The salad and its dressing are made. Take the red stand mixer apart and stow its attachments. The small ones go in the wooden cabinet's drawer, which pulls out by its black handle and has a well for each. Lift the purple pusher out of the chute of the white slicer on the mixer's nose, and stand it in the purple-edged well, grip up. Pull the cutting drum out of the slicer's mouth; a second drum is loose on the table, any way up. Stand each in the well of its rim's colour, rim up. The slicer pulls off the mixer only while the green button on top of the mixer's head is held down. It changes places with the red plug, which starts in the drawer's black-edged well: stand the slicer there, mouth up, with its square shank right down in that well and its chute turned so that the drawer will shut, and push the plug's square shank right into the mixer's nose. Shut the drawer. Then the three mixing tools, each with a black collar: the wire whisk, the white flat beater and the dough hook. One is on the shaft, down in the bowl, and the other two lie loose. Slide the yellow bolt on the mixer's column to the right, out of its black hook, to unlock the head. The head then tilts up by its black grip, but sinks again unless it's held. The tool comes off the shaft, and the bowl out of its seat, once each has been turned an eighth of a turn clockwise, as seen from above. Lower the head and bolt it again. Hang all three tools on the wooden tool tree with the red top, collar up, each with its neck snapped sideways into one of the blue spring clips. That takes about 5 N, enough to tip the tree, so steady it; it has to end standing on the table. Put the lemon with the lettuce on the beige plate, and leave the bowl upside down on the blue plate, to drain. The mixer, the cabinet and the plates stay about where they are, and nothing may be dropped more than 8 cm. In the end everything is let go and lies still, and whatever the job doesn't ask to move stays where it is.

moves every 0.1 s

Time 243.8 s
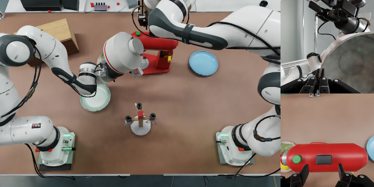C570 R515668400506596528600496493063e605605304 L492674358574433495433426505004e376624341

R534526455504502498500 L500499498
R543542449506502499500 L500499498
R550549445507502500500 L500499498
R553552447508501502472
R555552450508501503472
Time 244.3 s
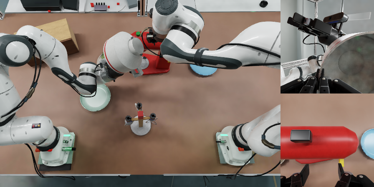C570 R526683386508594533600494493053e614598292 L492674358573432495433426505004e376624340

R551548460508500503474
R546545470509500504492
R535541486507501504500
R525540498506501505500
R517534505503502504500
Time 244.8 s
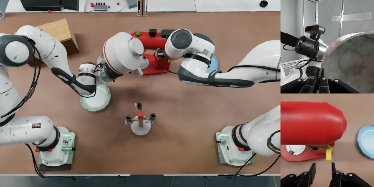C570 R538699379506591541600495495036e622595284 L492674358574433495433426505004e376623340

R510529509502502504500
R505520507501502503500
R501514505501502503500
R499509502501502503500
R499507501501502503500
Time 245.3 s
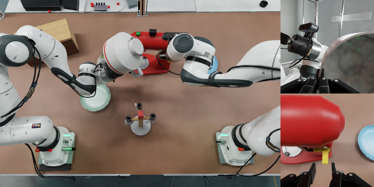C570 R540704380506591542600496495036e621595285 L492674358574433495433426505004e376623340

R500506501501503503500
R500506501500503503500
R500506500500502503500
R500504500
R500503499
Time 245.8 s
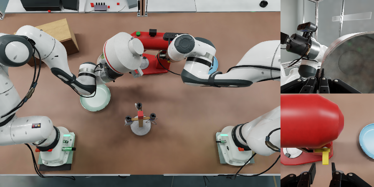C570 R540705381504591542600499493036e621595285 L492674358574433495433426505004e376623340

hold
hold
hold
hold
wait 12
R502510506
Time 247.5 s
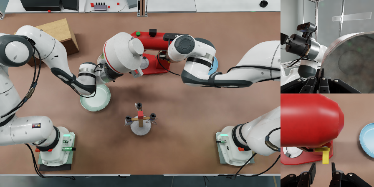C570 R540706380504591542600499493036e621595286 L492674358574433495433426505004e376623340

R503522512500501500500
R503528514
R502533514
R500529511
R498524509
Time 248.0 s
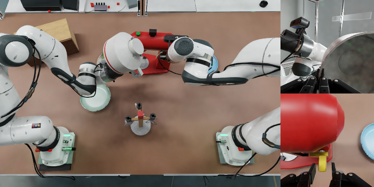C570 R541713384504591542600499493036e619596290 L492674358574433495433426505004e376623340

R493515507
R487508505
R482503506
R478502505
R481503504
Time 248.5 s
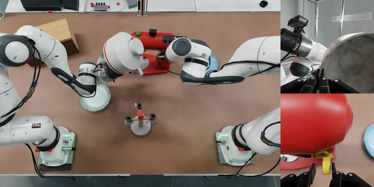C570 R539715385503591542600500493036e617597293 L492674358574433495433426505004e376623340

R482504503
R484505503
R482504503
R481504503
R480504503
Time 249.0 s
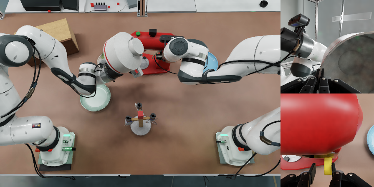C570 R536715386503591542600500493036e616598294 L492674358574433495433426505004e376623340

R479504503
R482504502
R485504502
R488504502
R488504502
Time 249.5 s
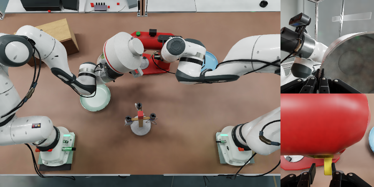C570 R534715386504591542600499492036e614599295 L492674358574433495433426505004e376623340

R488504502
R488503502
R488503501
R488503501
R488503501
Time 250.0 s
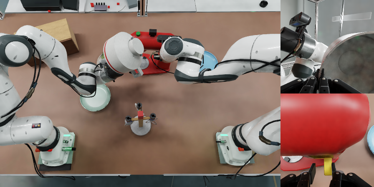C570 R534715386506591542600497491036e614599296 L492674358574433495433426505004e376623340

R488503501
R497500499
R507498498
R507486492
R508474486
R506453477499499503500
R504433468497499505500
R499419462493496510500
R496414461490495514500
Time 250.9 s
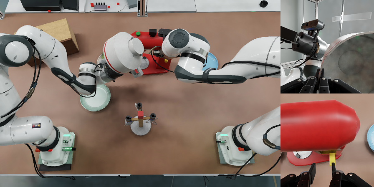C570 R530699381499592539599505491036e620596287 L492674358574433495433426505004e376623340

R495416465489491518500
R492420470490488520500
R489423473492485522500
R486425473494484523500
R484426472495483524540
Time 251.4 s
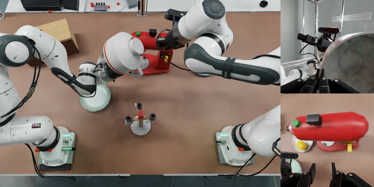C570 R523669373469591528595531504037e631593274 L492674358574433495433426505004e376623340

R482425470496482524540
R482426469496482524540
R482427468497481523537
R484435468497482521523
R484441469497484519510
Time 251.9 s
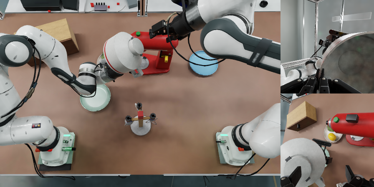C570 R514643365441579517581556520088e639594270 L492674358574433495433426505004e376623340

R484454472498486517500
R484464475498487515500
R482482481499489512500
R480496486499492509500
R480506492499494506500
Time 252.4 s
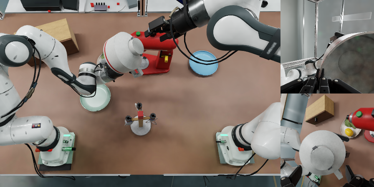C570 R507634358430571508570566528088e640594271 L492674358574433495433426505004e376623340

R479512498499496505500
R484510501500497504500
R489505503500498504500
R494499502500498505500
R496494501500498505500
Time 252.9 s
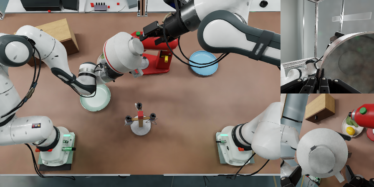C570 R503639357430571507570566528088e638593273 L492674358574433495433426505004e376623340

R497493501500498505500
R498493501500499505500
R499495501501499504500
R500497501
hold
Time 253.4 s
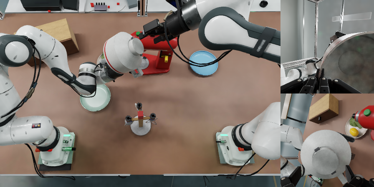C570 R502637358427568507567569529088e638593273 L492674358574433495433426505004e376623340

R501500498
R501501498
R502501498
R502501499
R502502499
R502502499
R502502499
R502501499
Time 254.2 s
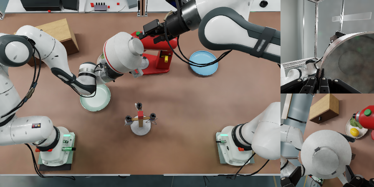C570 R502637358427568507566569529088e638593273 L492674358574433495433426505004e376623340

R502500498
R502499498
R502499498
R502499498
R502499498
R501499498
R501499499
hold
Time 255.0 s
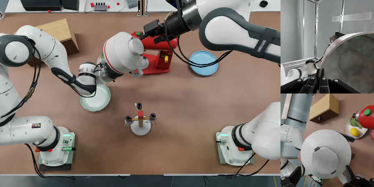C570 R502637358427568507566569529088e638593273 L492674358574433495433426505004e376623340

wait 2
R491509499
R484516498501499501500
R483517499
R480519502
R479518505
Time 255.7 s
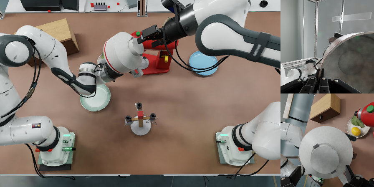C570 R500641356426567507565569531088e638593273 L492674358574433495433426505004e376623340

R478517507
R480514508
R481512508
R482510508
R482508508
